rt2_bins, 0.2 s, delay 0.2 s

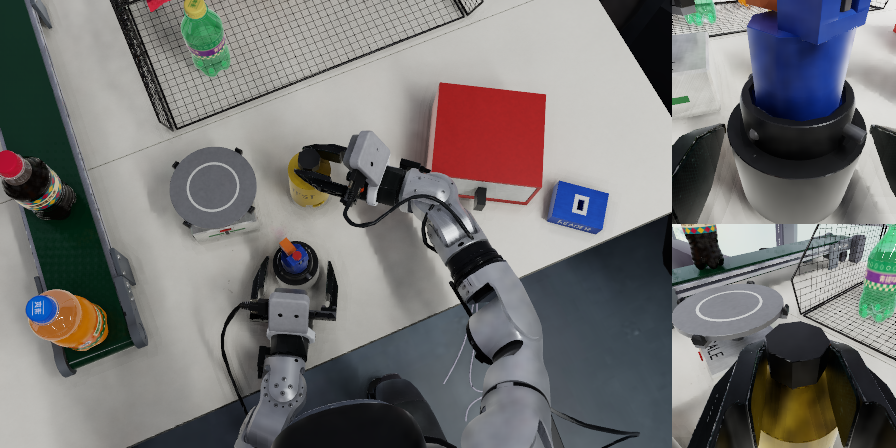R 410 -43 110, 55 83 -10, 83 -56 -2, 30. L 296 1 29, 93 -31 -18, -32 -95 -2, 81. Camera 78 4 941, 28 -7 -96, -25 -97 0

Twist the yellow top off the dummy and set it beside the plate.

0 128 128 125 129 128 128 255 117 133 142 129 128 118 0
